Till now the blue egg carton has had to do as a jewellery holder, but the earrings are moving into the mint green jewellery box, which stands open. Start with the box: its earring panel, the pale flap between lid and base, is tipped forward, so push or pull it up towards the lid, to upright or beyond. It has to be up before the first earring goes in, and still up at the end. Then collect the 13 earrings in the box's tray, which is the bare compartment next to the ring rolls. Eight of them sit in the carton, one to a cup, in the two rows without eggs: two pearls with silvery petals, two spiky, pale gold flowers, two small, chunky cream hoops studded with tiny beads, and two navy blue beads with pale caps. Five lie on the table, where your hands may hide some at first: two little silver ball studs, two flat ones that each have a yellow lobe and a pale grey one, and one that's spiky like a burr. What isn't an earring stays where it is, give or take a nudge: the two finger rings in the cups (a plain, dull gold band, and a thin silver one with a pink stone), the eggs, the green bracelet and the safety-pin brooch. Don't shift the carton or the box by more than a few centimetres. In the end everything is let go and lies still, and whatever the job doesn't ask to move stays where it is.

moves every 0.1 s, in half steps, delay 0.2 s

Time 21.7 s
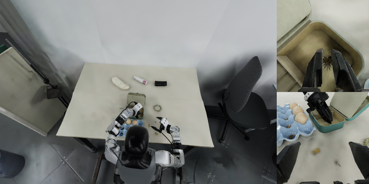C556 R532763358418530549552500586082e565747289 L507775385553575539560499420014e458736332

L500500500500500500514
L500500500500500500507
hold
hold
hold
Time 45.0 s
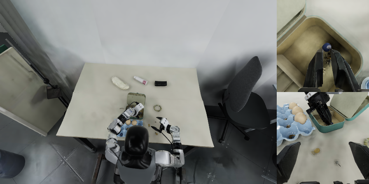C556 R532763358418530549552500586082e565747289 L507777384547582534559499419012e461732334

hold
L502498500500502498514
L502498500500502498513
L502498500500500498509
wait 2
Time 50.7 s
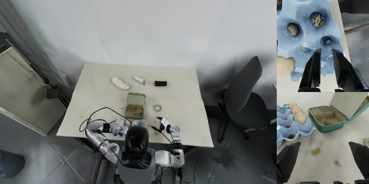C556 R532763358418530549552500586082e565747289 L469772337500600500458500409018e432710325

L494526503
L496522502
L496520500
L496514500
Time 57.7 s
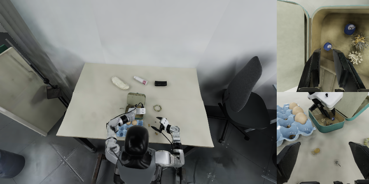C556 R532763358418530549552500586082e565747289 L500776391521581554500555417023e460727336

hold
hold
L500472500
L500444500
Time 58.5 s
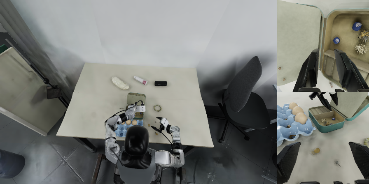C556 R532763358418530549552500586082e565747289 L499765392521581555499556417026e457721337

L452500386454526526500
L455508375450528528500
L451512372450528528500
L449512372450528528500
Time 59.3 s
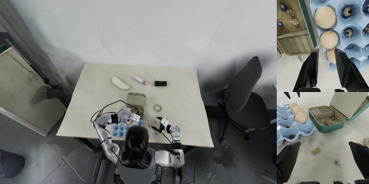C556 R532763358418530549552500586082e565747289 L483759358504599510466511407026e444706334

L490548473494502503500
L495524488
L498508498
L498506496
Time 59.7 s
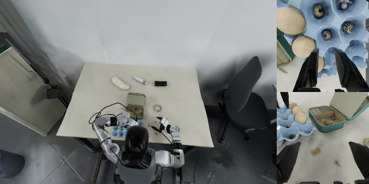C556 R532763358418530549552500586082e565747289 L480766349500600500460500408026e442709333

L500506496
L500506496
L500506496
L500506496
L500506496
L498506496
L498506496
L498506496
L498506496
L498506496
L500504498
hold
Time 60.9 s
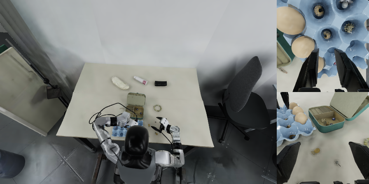C556 R532763358418530549552500586082e565747289 L480767349500600500460500408026e442709333

L500502498
L500502498
L500502496
L500502498
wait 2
L500502498
L500502498
L500502498
L505518494496500500494
L513534491496500500494
L511540493
L506534499
L500528504
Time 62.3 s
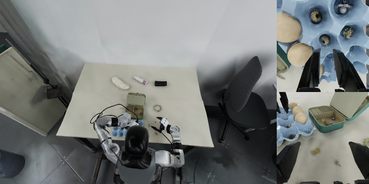C556 R532763358418530549552500586082e565747289 L481771348500600498459498409020e443711334

L500526504
L498522504
L500518502
L498514500
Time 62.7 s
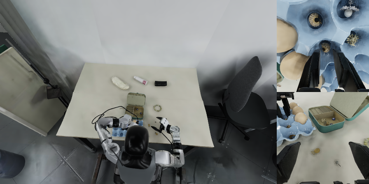C556 R532763358418530549552500586082e565747289 L482776348499600498460498408020e445714334

L496510496
L496508496
L498508496
L496508496
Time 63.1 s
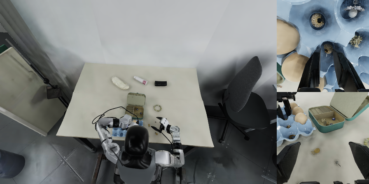C556 R532763358418530549552500586082e565747289 L482776348500600499460499408019e445715334

L496508496
L496508496
L496508496
L498508496498500502494
L496508496498500502494
L495508494496498502490
L495508494496500502491
L497506494498500500493
L498506496498500500495
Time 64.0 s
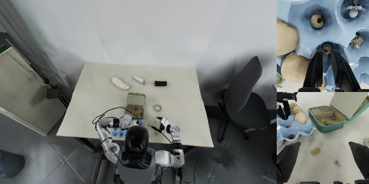C556 R532763358418530549552500586082e565747289 L482777348499600499460499408012e445715334

L498506496498500500495
L496506496498498500504
L498506496
L498506496
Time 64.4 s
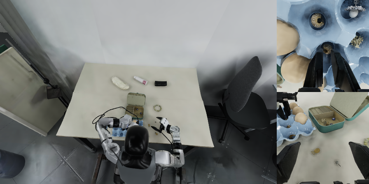C556 R532763358418530549552500586082e565747289 L482777348499600499460499408012e445715334

L498506496
L497506494
L497506494
L498506496
L498506496
L498474496
L498442496
L502410502
L509398507
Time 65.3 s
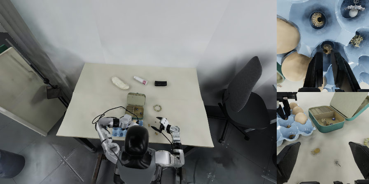C556 R532763358418530549552500586082e565747289 L482775349499600499460499408012e445714334

L526426546517496490500
L543456583536490481500
L561482619550484474500
L566488639556482471500
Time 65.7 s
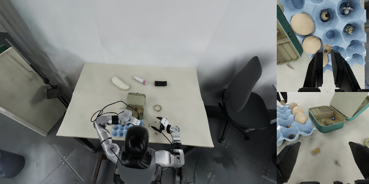C556 R532763358418530549552500586082e565747289 L484760353502600504461505408012e446706334

L567492647558482471500
L565488649562482471500
L553510624550486478500
L539534599539488483500
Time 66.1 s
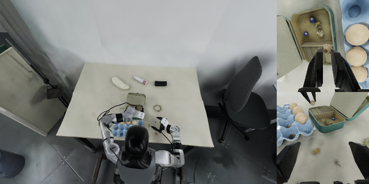C556 R532763358418530549552500586082e565747289 L496761374516593534473538411012e452712337

L518556563523492490500
L507564540514496495500
L502548522508500499500
L503530514
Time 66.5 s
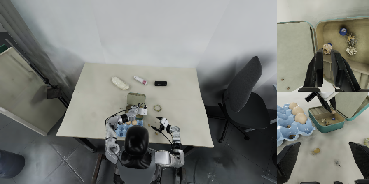C556 R532763358418530549552500586082e565747289 L503770388521583552482555419012e460721338

L499510510
L501502506
L500496504
L502496504
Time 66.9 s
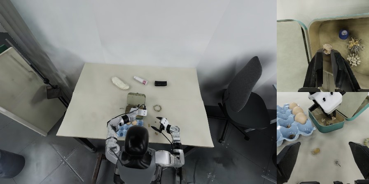C556 R532763358418530549552500586082e565747289 L503776390521582553483557419012e462725337

L502496502
L500496504
L500496504
L502496502
L500496504
L500496502
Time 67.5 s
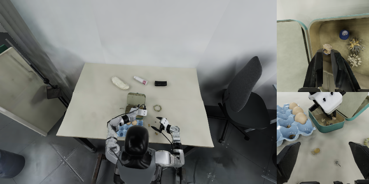C556 R532763358418530549552500586082e565747289 L503776390521582553483557420012e462725337

L500496502
L502496502
L500496504
L500496504
L500496504
L502494502
L502494502
L502496502
L500496504
L500496504
L500496504
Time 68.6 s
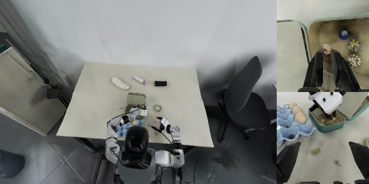C556 R532763358418530549552500586082e565747289 L503776390521582553483557420012e462725337

L500494504
L500494504
L502496502
L502496502
L502494502502500500514
L502496502502500500509
L502496502502500500505
L502496502
L502496502
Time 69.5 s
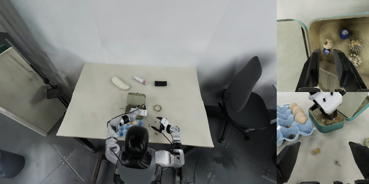C556 R532763358418530549552500586082e565747289 L503776390521582554483557420022e462725337

L502496502
L502468502
L502442502
L496420482496504502500
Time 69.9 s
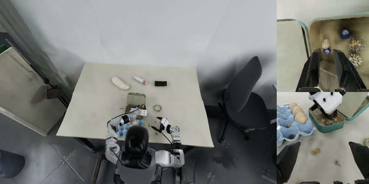C556 R532763358418530549552500586082e565747289 L503775390521582554483557420022e461724337

L489418463488508505500
L471446422477516512500
L460476389466526519500
L450498366460530524500
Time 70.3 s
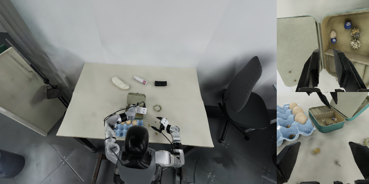C556 R532763358418530549552500586082e565747289 L500763387520584551479554419022e457717338

L452500360460532526500
L449500358460532526500
L448500360458532526500
L446506366458532526500
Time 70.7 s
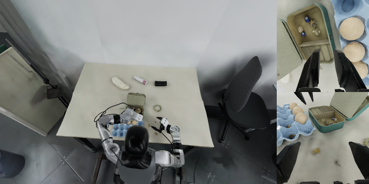C556 R532763358418530549552500586082e565747289 L491761366514595529459532414022e446710335

L449510370458532526500
L461528401472522519500
L474542432485512509500
L487534465494504503500
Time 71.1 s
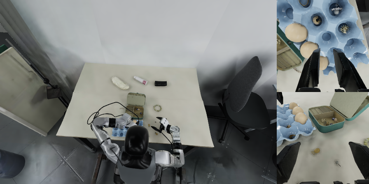C556 R532763358418530549552500586082e565747289 L482762344502600505442505419022e440706331

L493516489
L498504500
L496502498
L496502498
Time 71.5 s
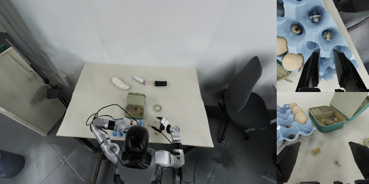C556 R532763358418530549552500586082e565747289 L480766338500600500438500421022e439708331

L498502498
hold
hold
hold
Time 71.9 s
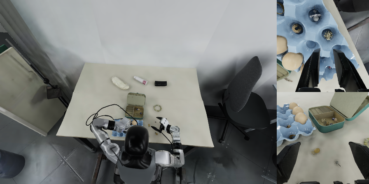C556 R532763358418530549552500586082e565747289 L479767338500600501439500421022e439708331

L498502498
hold
L503518492497500506500
L507532485495500512500
L507540487497498512500
L500538496501496508500
L496534500500496504500
L496530502
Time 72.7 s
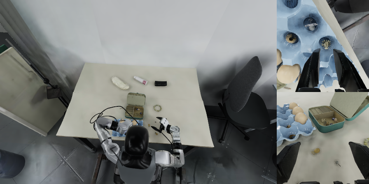C556 R532763358418530549552500586082e565747289 L481772336495600498437495422022e444711334

L496522502
L496518502
L498510500
L498508498
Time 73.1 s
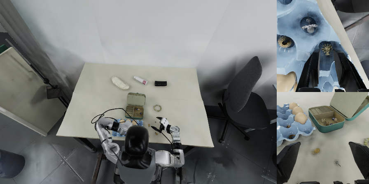C556 R532763358418530549552500586082e565747289 L481776336494600498439495421021e444714334

L498506496
L498506496
L498506496
L498506498
L498506498
L498506496
L498506496500500502494
L498506496500500502494
L498504496498500500490
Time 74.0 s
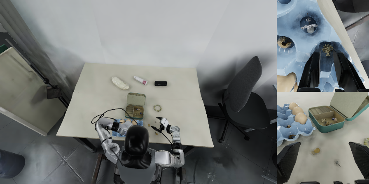C556 R532763358418530549552500586082e565747289 L481777336494600499439495421019e444714334

L500504496498500500494
L498504496498500500494
L500500500500500500494
L500500500500500500504
